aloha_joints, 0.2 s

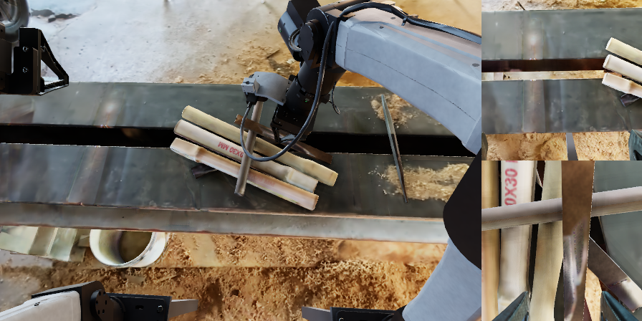R joints 24 113 93 -63 -11 -49, 353 -54 92, 3 23 -97, 96 -27 -4, 50. L joints 13 77 98 -83 5 11, 277 297 304, 48 1 -88, 0 -100 -1, 98. Camera 49 3 554, 44 5 -90, 5 -100 -3
[0.218, 1.345, 1.711, -1.450, 0.094, 0.200, 1.00, 0.420, 1.974, 1.621, -1.099, -0.197, -0.860, 0.51]

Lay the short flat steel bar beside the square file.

[0.218, 1.345, 1.711, -1.450, 0.094, 0.200, 1.00, 0.413, 1.956, 1.615, -1.069, -0.208, -0.867, 0.52]
